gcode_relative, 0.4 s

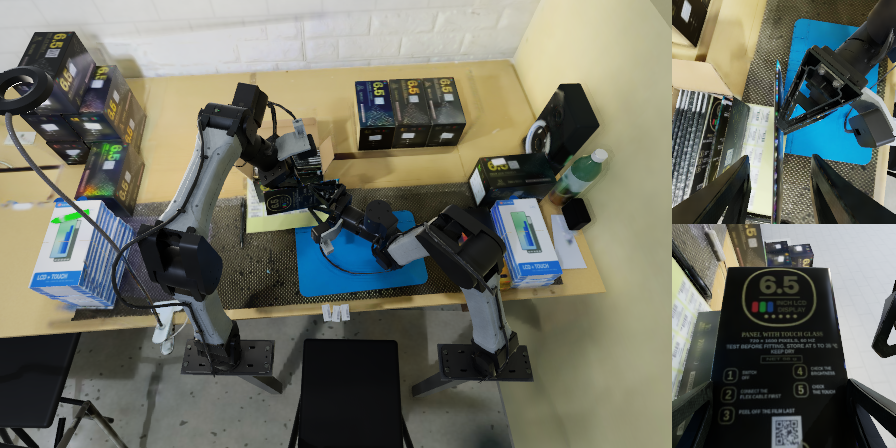R 355 110 135, 48 87 2, 6 -6 100, 92. L 356 148 237, 15 -51 -85, -95 -31 2, 44. Camera -139 45 948, 47 1 -89, 2 -100 0

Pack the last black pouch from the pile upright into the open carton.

T1 G91 G1 X-0.5 Y0.9 Z0.0 A-0.2 B0.1 C0.0 S77.9
T2 G91 G1 X-2.8 Y3.7 Z-2.0 A-2.1 B-1.2 C-0.4 S43.9
